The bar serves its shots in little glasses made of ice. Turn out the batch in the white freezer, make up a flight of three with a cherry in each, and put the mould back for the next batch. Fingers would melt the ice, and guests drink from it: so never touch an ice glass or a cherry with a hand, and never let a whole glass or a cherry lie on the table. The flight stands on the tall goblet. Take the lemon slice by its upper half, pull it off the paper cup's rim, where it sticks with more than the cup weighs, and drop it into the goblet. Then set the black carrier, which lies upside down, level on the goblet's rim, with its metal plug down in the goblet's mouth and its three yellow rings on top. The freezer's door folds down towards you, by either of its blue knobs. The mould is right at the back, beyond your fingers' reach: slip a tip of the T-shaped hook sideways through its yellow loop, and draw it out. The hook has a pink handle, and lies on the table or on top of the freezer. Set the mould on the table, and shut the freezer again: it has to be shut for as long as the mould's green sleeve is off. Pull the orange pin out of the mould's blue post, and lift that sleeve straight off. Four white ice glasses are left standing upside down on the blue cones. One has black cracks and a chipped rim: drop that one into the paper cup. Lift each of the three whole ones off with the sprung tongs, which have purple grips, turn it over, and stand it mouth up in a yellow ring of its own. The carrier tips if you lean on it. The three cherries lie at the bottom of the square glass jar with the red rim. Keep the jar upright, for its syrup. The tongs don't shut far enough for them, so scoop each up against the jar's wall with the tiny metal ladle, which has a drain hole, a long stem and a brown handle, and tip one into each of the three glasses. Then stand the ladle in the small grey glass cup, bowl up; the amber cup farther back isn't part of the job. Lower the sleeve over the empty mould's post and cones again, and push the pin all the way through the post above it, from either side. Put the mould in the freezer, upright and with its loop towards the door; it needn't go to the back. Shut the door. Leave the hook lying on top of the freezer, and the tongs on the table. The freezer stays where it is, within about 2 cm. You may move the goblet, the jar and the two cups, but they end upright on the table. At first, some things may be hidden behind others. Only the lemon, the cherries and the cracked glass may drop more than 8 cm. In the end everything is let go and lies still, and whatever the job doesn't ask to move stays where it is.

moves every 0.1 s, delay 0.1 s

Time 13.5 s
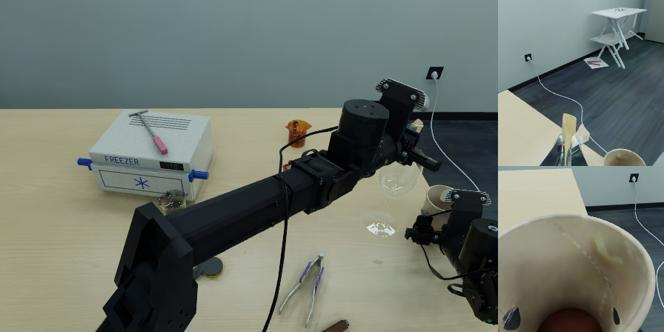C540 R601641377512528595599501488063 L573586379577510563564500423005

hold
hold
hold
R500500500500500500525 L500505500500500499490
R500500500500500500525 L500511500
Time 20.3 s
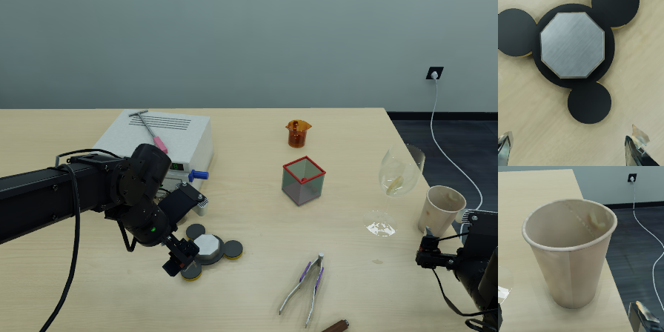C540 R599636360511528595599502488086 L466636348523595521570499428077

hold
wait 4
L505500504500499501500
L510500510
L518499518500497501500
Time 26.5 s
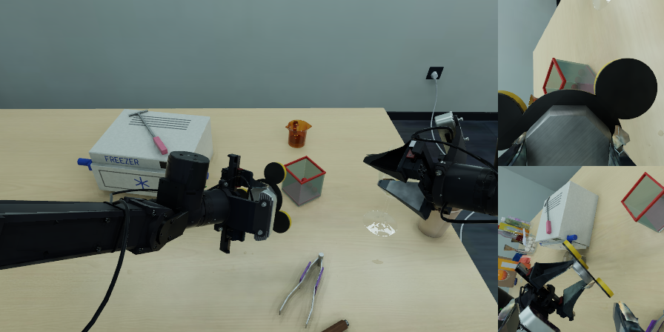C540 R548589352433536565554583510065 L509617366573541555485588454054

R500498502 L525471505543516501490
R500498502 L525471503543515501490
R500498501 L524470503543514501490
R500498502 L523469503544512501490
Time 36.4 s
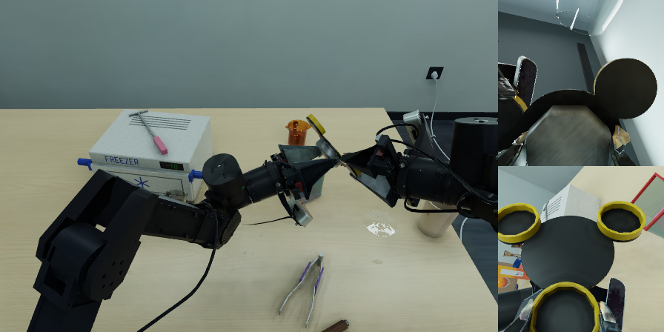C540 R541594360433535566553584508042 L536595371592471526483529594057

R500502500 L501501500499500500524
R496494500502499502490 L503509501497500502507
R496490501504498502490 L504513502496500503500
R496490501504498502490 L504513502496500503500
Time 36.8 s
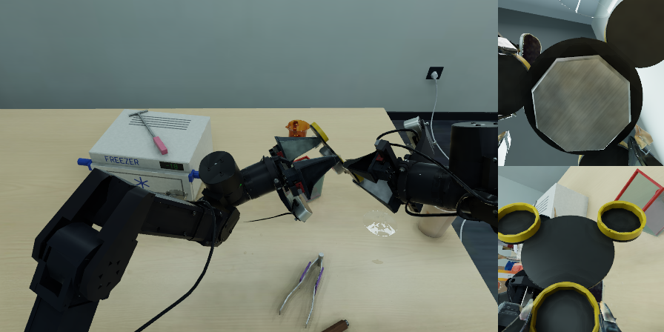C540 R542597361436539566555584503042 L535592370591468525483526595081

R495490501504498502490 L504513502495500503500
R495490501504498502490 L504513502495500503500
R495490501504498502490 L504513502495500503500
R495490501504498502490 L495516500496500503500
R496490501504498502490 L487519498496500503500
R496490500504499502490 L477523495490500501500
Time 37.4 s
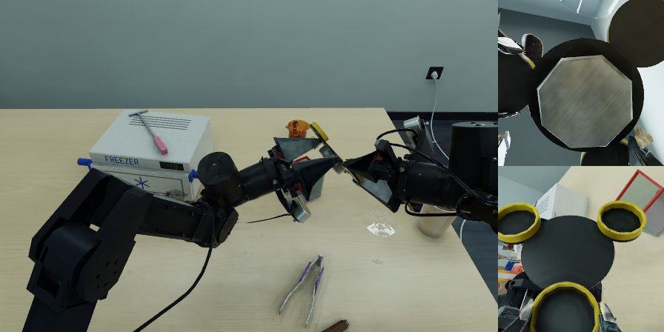C540 R542596361435538566554584505042 L533593369592469525483526595081

R497493500502499501490 L470525494484500500500
R503488501504501496490 L471525493472499497500
R507482501506503492490 L476523493463498494500
R517471503511507482490 L478523494458497492500
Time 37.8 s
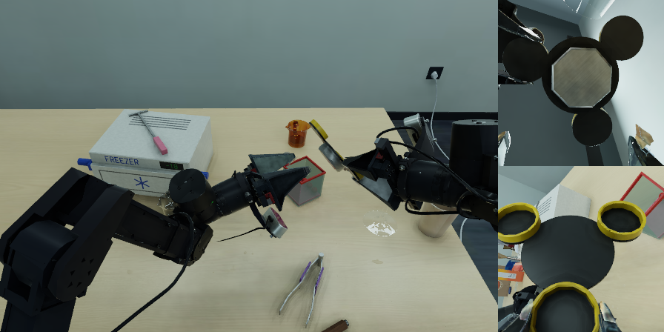C540 R543594361438539568558581506042 L521597365589471535482550585081

R525465504513509475490 L477525497457495490500
R535468505513511469490 L476527498457494489500
R541474504511511466490 L475528498457494488500
R546487504508510465490 L475529498458493487500
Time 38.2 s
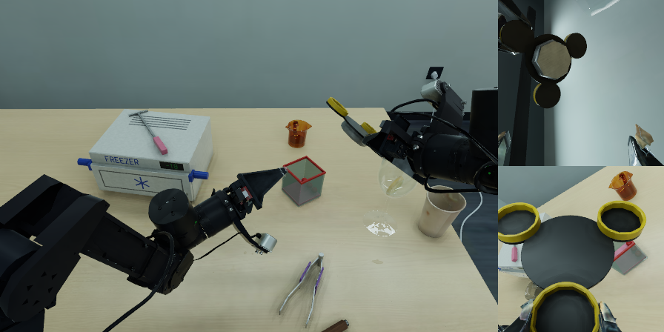C540 R552584363457544579580560510042 L512600362583477551488581557081

R548494505506510464490 L475531499458492486500
R545503505504509466490 L474532500459491485500
R540508505503508468490 L473533500459491484500
R528511504503505477490 L473534500460490482500
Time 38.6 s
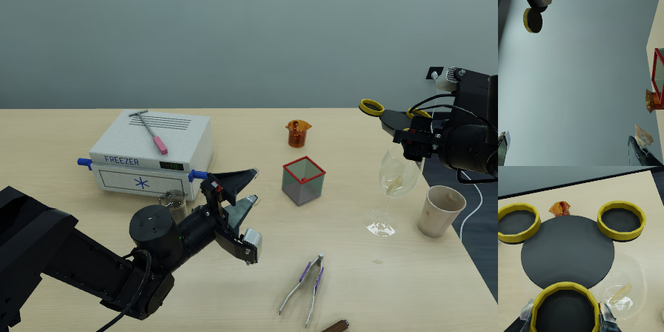C540 R570584365489551585599516503042 L500605361571488569506599511081

R518512504503504485490 L473535500461489481500
R510508504504503493490 L472536500462487480500
R507504505505503497490 L472536501463486480500
R505503504505502499490 L472537502464485479500
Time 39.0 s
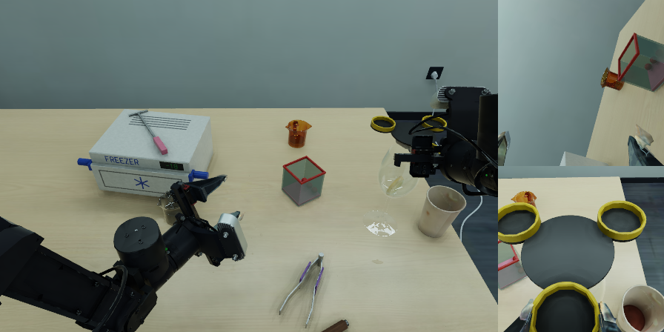C540 R574591366498552586600503501042 L489611360557500582535591476081

R505503504506502499490 L471538502466484478500
R501502501503501500490 L471539503467482478500
R498501499500500501490 L470539504468481477500
R498498499 L470539506471479476500
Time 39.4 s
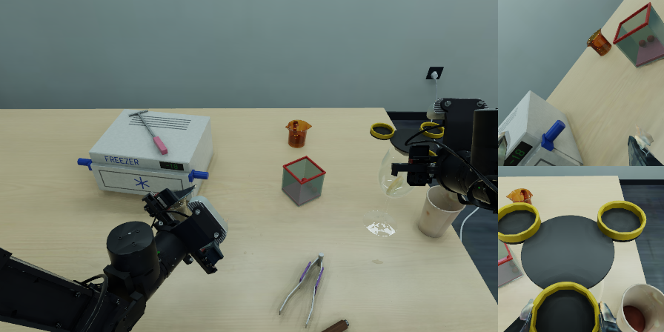C540 R575595366499551586600502500042 L478618362540513591567564461081

R499497499 L471541506472478476500
R500495501 L470540508474476476500
R500495501 L470540510476475476500
R499494501 L470539512479474476500
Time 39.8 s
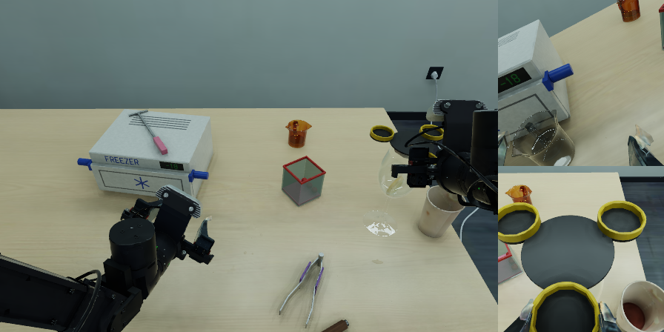C540 R575595366499552586600502500042 L467625366519526595592528474081

R500494501 L472540512481473477500
R500495501 L478534508485478483500
R500494501 L483530504488483488500
R500494501 L493525499491492494500
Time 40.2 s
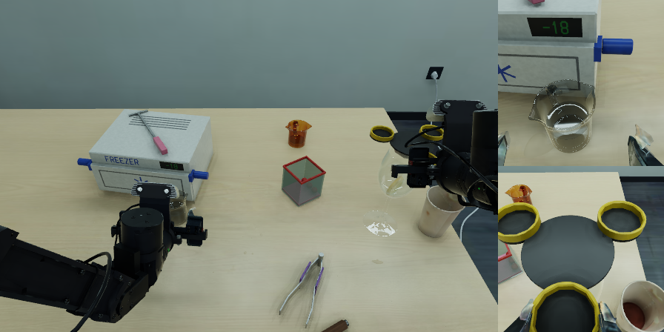C540 R575595366499552585600502500042 L458632371500535594600501499081

R500494501 L500522495492499499500
R500494501 L502519494493502501500
R499494501 L502518495493502502500
R499494501 L501518495494501502500
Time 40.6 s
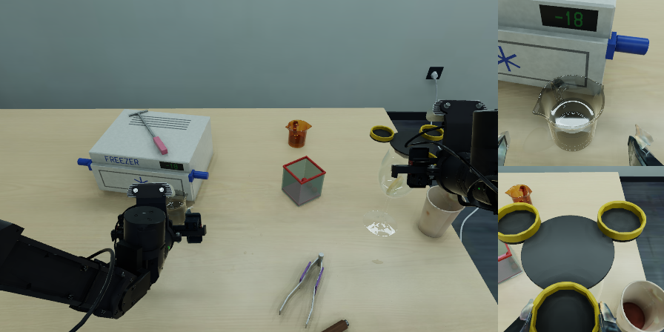C540 R575595366499552585600502500042 L458633371500536593600498500081

R500494501 L500517495494501502500
R500494501 L500516495494501502500
R500494501 L500517495494501502500
R500494501 L500517495494500502500
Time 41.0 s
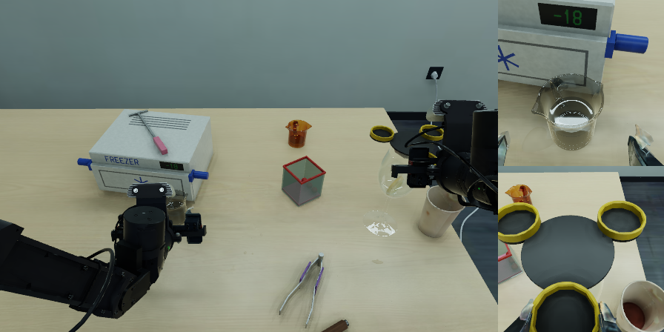C540 R575595366499552585600502500042 L458633371501537593600498500081

R500494501 L500517495494500502500
R500494501 L500517495494500502500
R500494501 L500517495494500503500
R500495501 L500517495494500503500
R500495501 L500513496496500502500
R500496501 L499511497496500502500
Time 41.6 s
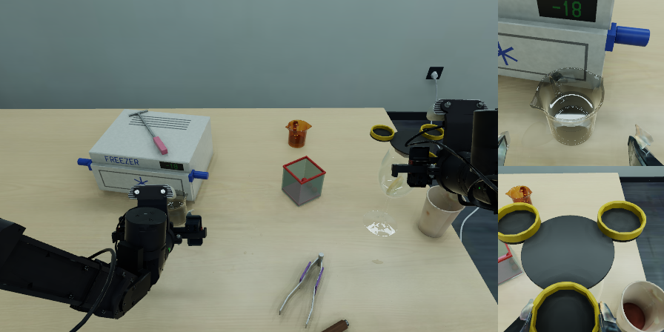C540 R575595366499552586600502500042 L459634371500538592600498500081

R500497501 L499511497496500502500
R500497500 L500511497496501502500
R500497501 L500510497497500501500
R500497501 L500510497497500501500
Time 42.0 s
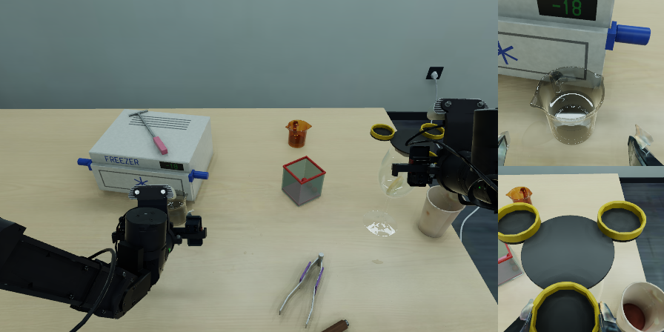C540 R575594366499551586600502500042 L459634371500538592600498500081

R500498501 L500510497497500501500
R499498501 L500511497497501502500
R499498501 L500511497496501502500
R500497501 L500511497496500501500
R500498501 L500511496496500501500
R500498501 L500510497497501502500
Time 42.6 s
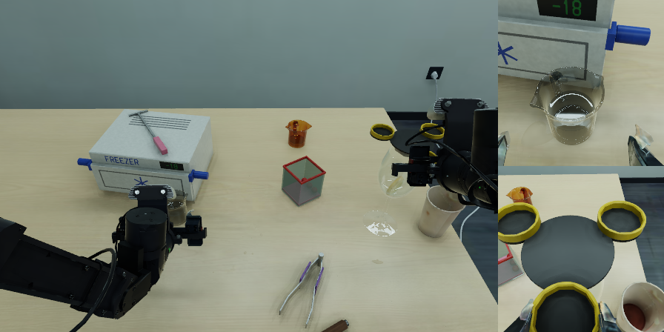C540 R575594366499551586600502500042 L459635371500538592600498500081

R500497501 L500510497497501502500
R500498501 L500510497497500501500
R500498501 L500511497496500501500
R500498501 L499511497496501502500
R499502501 L499518505496501502500
R498506502 L500525513496501503500
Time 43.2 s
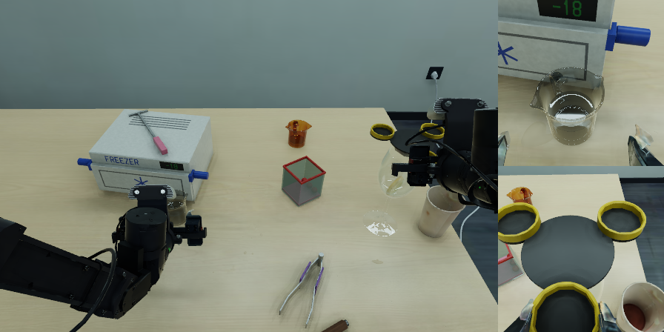C540 R575594366499551586600503500042 L459635372501538592600498500081

R499510501 L501528520497501503500
R501512501 L501525525
R501511501 L501521524499501501500
R501511501 L500520520
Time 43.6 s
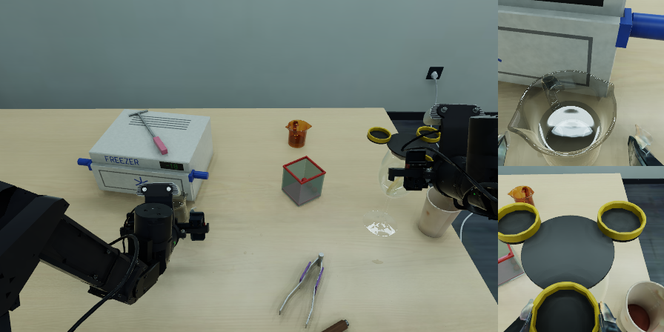C540 R574598366498551586600503501042 L458642381499538592600499501081

R501510501 L501516509
R501511500 L501512501
R501508500 L501509498
R500505500 L501510497
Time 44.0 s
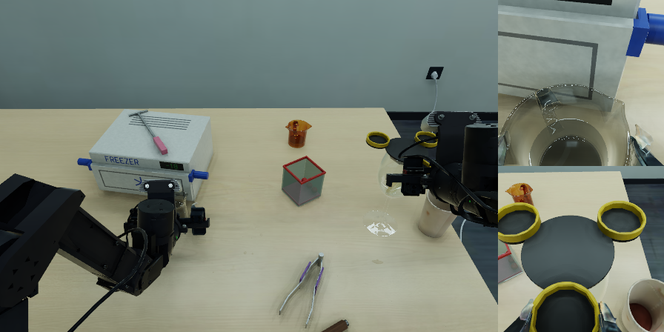C540 R574600366498550586600503500042 L458643384500538593600499501081

R500502501 L501510497498501502500
R500502500 L501510497498501502500
R500503500 L500511497497501502500
R500503500 L500512496497501502500
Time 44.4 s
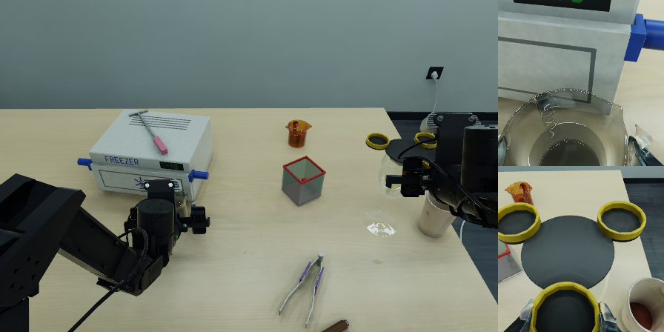C540 R574600366498550586600503500042 L458643385500537593600499501081

R501502500 L500512496496501502500
R501502500 L500512496496501502500
R500503500 L500512496496501502500
R500503500 L500512496496501502500
R501502500 L500512496496501502500
R501502500 L500512496496501502500
R501503500 L500512496496501502500
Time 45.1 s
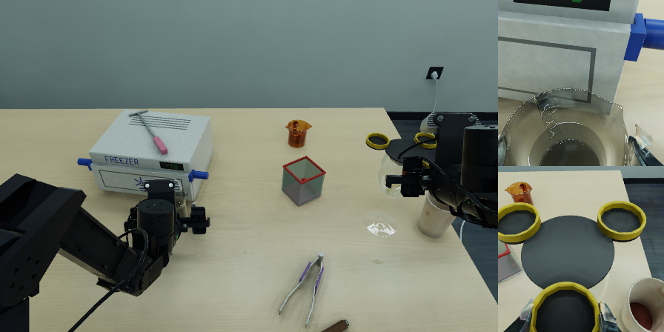C540 R574600366498550587600503500042 L458643385500537593600499501081

R500503500 L500510497497501501500
R500502500 L500507498
R501502500 L500503499
R501503500 L500502499
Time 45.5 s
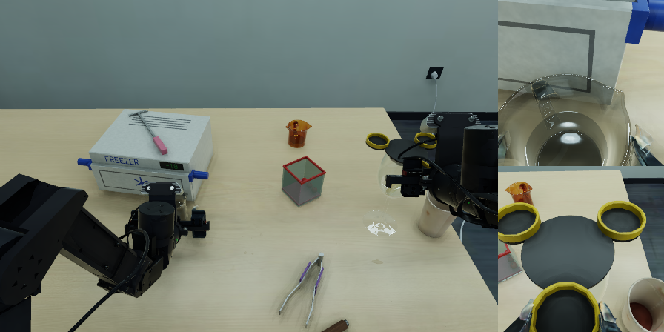C540 R574600366498550587600503500042 L458645384500539592600500500081

R500503500 L500502499
R500503500 L500502499
R500502500 L500502499
R500502500
R500503500
R501503500
R501502500
R500502500
R500504500500499500490
R500506500
R499506500
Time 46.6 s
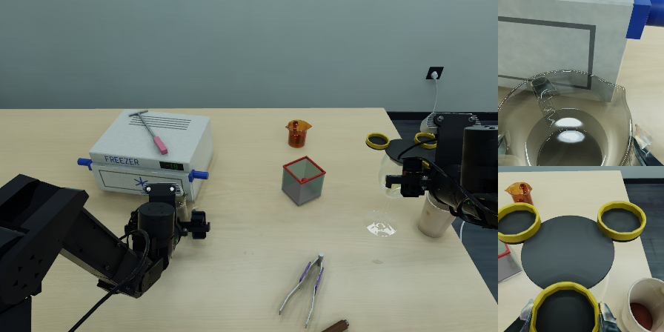C540 R574601366498550587600503500042 L458646384500539592600500500081

R499504500
R499503500
R499503500
R499503500
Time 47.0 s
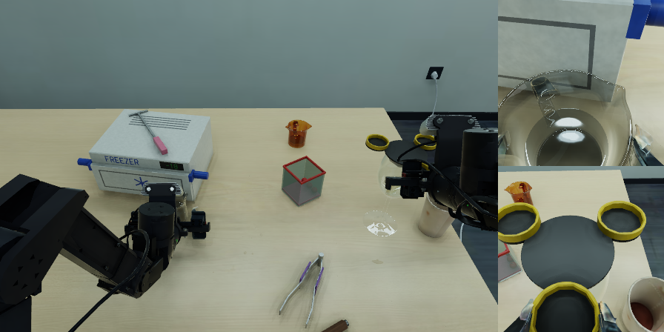C540 R574601366498550587600503500042 L458646384500539592600500500081

R499502500
R500502499
R500502499
R500502499
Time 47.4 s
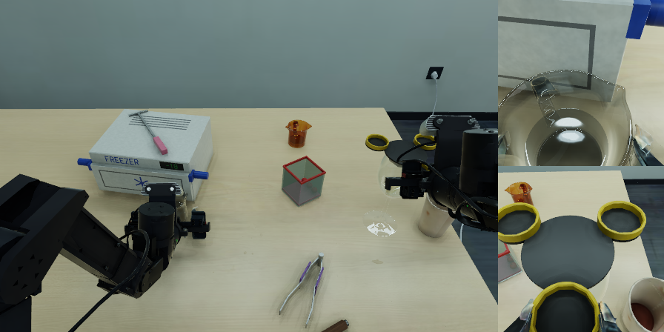C540 R574601366498549587600503500042 L458646384500539592600500500081

R500502499
hold
hold
R500502499
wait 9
R499501500499500500521 L500500500500500500460
R499501500499500500521 L500500500500500500460
R500501500500500500517 L500500500500500500460
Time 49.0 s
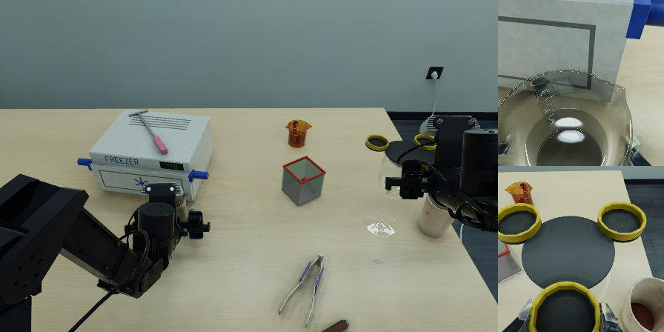C540 R574602366497550586600503501058 L458646384500539592600500500050

L500500500500500500460
R502499501 L500500500500500500460
R502498501 L500500500500500500460
R502498501
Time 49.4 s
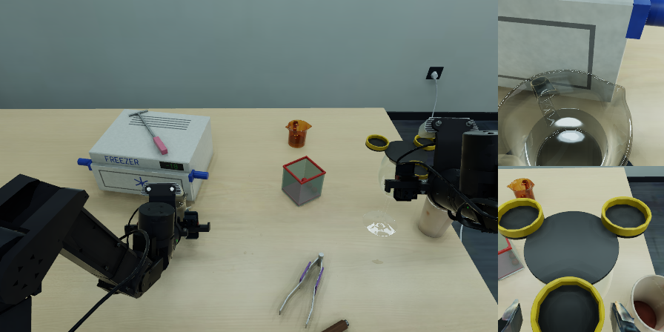C540 R574603366497551586600503502060 L458646384500539592600500500050

R502497501
R502497501
R502497501
R502497501
R502497502
R502497502
R502497501
R502497501
R501498501
R501498501
R502498501
R502497501
R502497501
R501498501
R501498501
R502498501
R502498501
R502498501
R502498501
R501497501
R501498501
R502498501
R502498501
R502498501
R501497501
R501490493 L500489498501500500490
R502483485500502500500 L500479495502500499490
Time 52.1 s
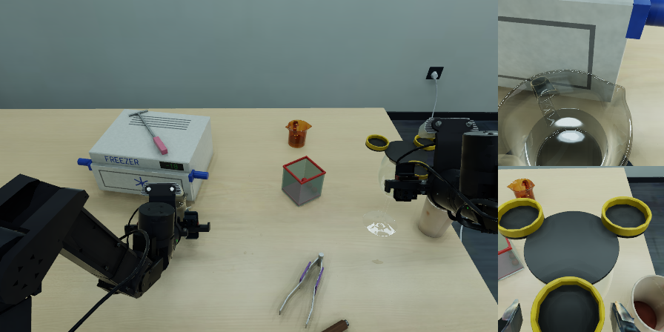C540 R574602365497550587600504502061 L458646383500540592600500500050

R496476479500497499500 L506469488
R490474477499492499500 L512461485503501499490
R472478485498478498500 L527467488502503499490
R457484494498467497500 L538476494501503499490
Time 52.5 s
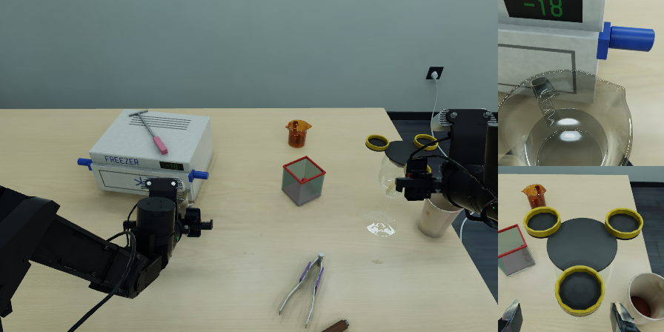C540 R570591358487549586599503513061 L463636378503540592600500496050

R448493499498460497500 L546486507501504499490
R446498499498459497500 L546489518502503499490
R446502498498459497500 L541497526502502499490
R446505497499459497500 L538502529501503500490
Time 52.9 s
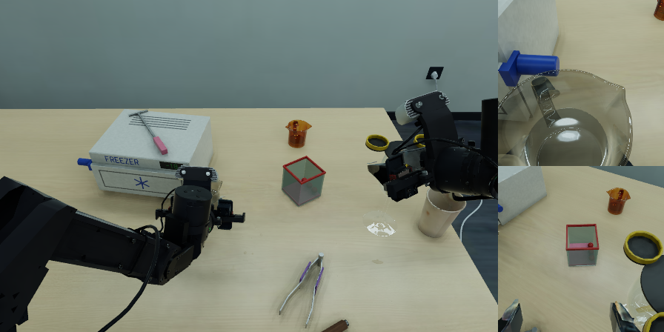C540 R550589358448552567580502560061 L482634383510540591599500489050

R446512495499458497500 L536504532501503499490
R448516494499457498500 L535504535502504499490
R452521493499458499500 L528509528502504499490
R456524491499459500500 L520513521502503499490
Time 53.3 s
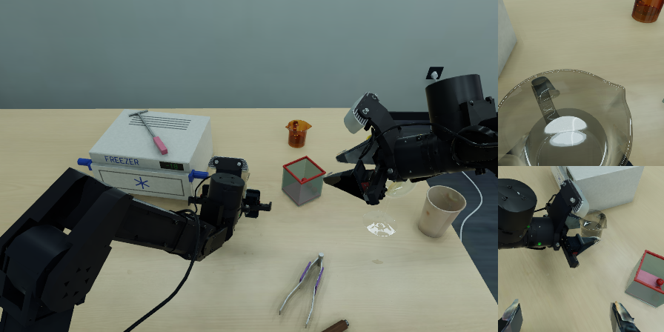C540 R530595357422554531538502593061 L495640395515541590599500483050

R468521490499467500500 L510510512
R478516490499475501500 L505505507
R492508495500488500500 L503498506504499498490
R501505500501497498500 L502500504503500499490
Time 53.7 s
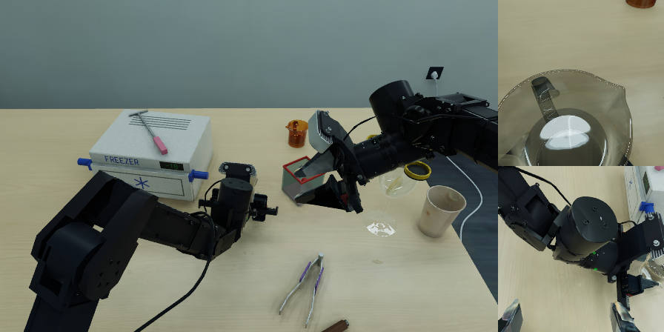C540 R520602355416555503505502600061 L497646398516541590598500482051

R503501501 L501500502
R502501501 L500499501
hold
hold
